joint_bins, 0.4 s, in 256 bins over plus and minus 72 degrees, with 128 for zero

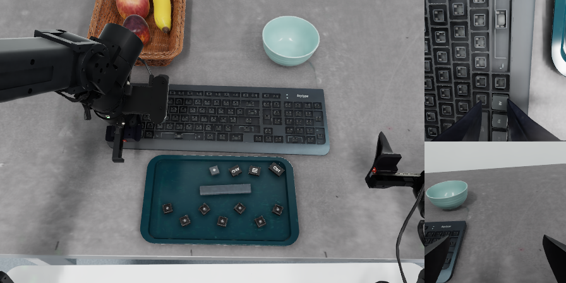R joints 1 1 0 -11 1 4, 239 -304 127, 97 0 -24, -2 -100 -7, 88. L joints -25 102 63 -36 3 69, 324 146 33, 19 -14 -97, -98 4 -19, 20. Camera -33 5 623, 48 0 -87, -1 -100 0

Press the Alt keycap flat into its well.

128 128 128 128 128 128 255 125 139 145 108 122 125 58
